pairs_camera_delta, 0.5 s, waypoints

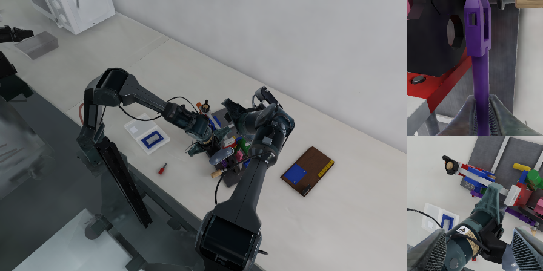R 95 -33 776, -25 -2 97, 68 70 19, 59. L 39 45 993, 26 32 91, -84 54 5, 11. Camera 907, 0 -58 -81

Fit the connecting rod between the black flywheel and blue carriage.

R: position x=+0 y=+0 z=+0 rotation rx=+0.4 ry=-0.1 rz=-0.2 grip=+1 | L: position x=-4 y=+3 z=+10 rotation rx=+6.3 ry=-2.7 rz=+2.3 grip=-11
